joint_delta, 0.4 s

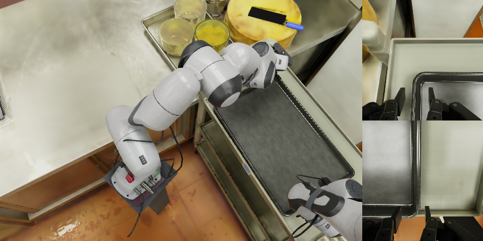R joints 4 -1 13 -168 16 159 20, 282 -250 141, -13 5 -99, -33 -94 0, 40. L joints -17 48 3 -97 -42 173 44, 763 191 146, 48 -17 -86, -33 -94 0, 39. Camera -115 19 1284, 30 28 -91, 67 -74 0

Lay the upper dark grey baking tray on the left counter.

R501528500487456577544499 L501522499520503504498501
